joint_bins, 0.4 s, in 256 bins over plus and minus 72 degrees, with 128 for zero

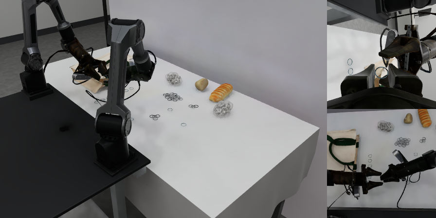R joints 28 120 -55 94 63 -46, 209 71 165, -26 89 -38, 8 41 91, 21. L joints -2 103 -23 -91 64 -27, 205 96 165, 11 -92 -38, -97 -19 17, 45. Camera -383 -967 727, 56 64 -52, 75 -66 0

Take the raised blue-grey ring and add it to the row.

128 128 128 128 128 128 43 128 129 127 128 127 128 116
